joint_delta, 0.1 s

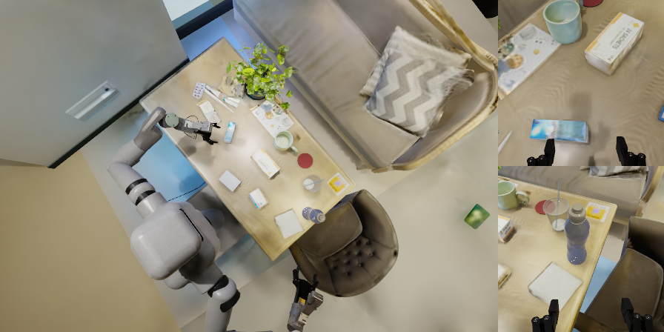R joints -52 31 75 -126 31 45 67, 253 -447 307, 75 29 -59, 35 -94 -1, 70. L joints 22 47 -28 -118 -10 39 -65, 373 293 184, 50 -53 -68, -77 -63 -8, 70. Camera 275 -44 1366, 10 9 -99, 74 -67 1

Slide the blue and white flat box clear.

L492518631497514429521500
